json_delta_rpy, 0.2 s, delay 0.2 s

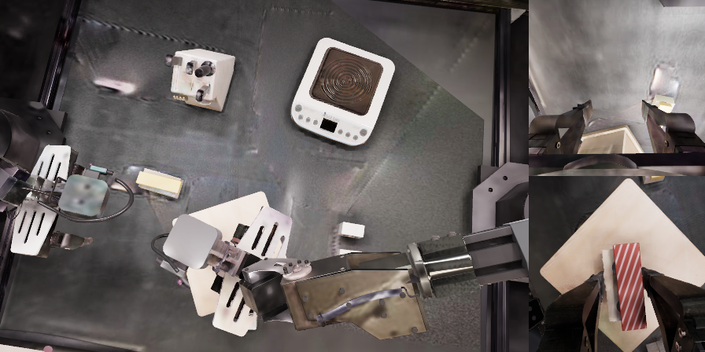R -128 25 137, 11 43 -90, 96 -27 -1, 36. L -95 255 95, -13 -25 -96, 99 -1 -13, 63. Camera -124 -27 705, 21 4 -98, 13 -99 -1

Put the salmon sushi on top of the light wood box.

{"right": {"position": {"x": -0.2, "y": 0.3, "z": -0.8}, "grip": 0.00}, "left": {"position": {"x": 0.1, "y": -0.3, "z": 0.2}}}
